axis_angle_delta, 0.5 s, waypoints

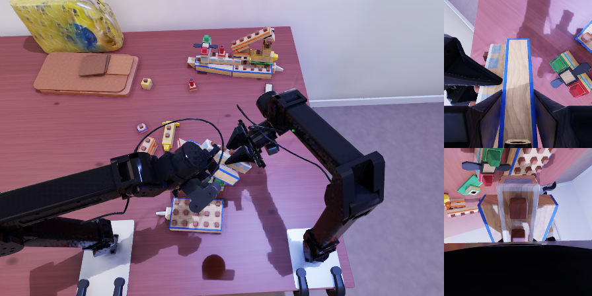R 209 -40 200, -40 80 -44, -91 -29 30, 31. L 168 -4 212, 44 -49 -75, -42 63 -66, 31. Camera -110 -43 851, 47 2 -88, 4 -100 0

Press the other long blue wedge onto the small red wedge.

right position: 0.1 0.0 -0.1; rotation: -0.32 0.65 -0.69 0.5; gripper: 0.0
left position: 0.0 0.0 -0.1; rotation: 0.18 0.73 0.66 0.4; gripper: 4.9
